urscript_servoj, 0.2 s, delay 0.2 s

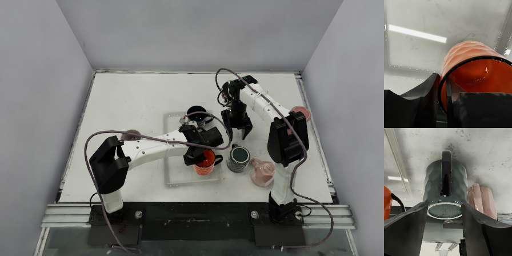R joints 23 114 98 -81 -1 14, 289 -168 119, -11 -3 -99, 16 -99 1, 42. L joints -62 103 81 -61 -22 -75, 191 12 102, 38 9 -92, 24 -97 1, 7. Camera -175 8 962, 51 1 -86, 0 -100 -1
servoj([0.4076, 1.9977, 1.7169, -1.4088, -0.0164, 0.2481]) # right
rq_move(128) # right
servoj([-1.0865, 1.7997, 1.4110, -1.0679, -0.3759, -1.3025]) # left
rq_move(235) # left

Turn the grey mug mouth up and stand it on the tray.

servoj([0.4093, 1.9977, 1.7168, -1.4085, -0.0161, 0.2481]) # right
rq_move(129) # right
servoj([-1.0865, 1.7997, 1.4112, -1.0862, -0.3759, -1.3001]) # left
rq_move(255) # left
